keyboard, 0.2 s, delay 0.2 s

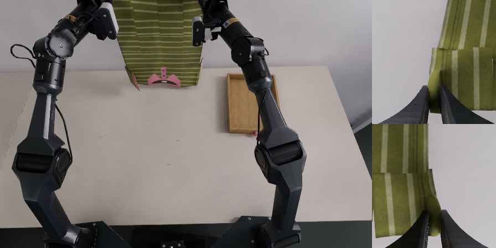R 42 415 608, -44 1 90, 1 -100 1, 12. L -221 399 597, 36 7 93, 2 100 -8, 12. Camera 887, -1 89 46, 100 1 0

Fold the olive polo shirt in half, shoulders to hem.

R> x12 L> x12
